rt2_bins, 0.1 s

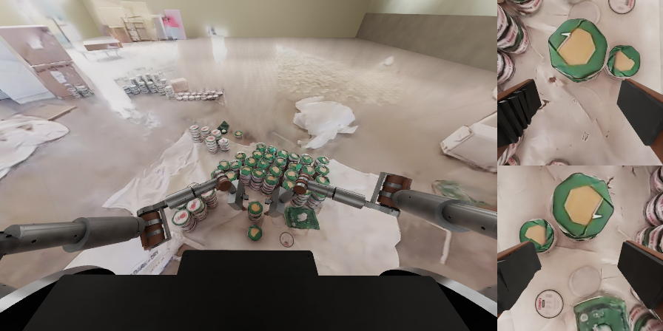R 519 -118 177, 11 40 -91, 97 -26 0, 72. L 548 20 177, -4 -42 -91, -100 9 1, 72. Base. Camera 153 0 964, 67 0 -75, 0 -100 1

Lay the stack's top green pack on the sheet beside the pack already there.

0 130 130 126 129 127 129 0 129 127 124 128 128 128 0 128 128 128
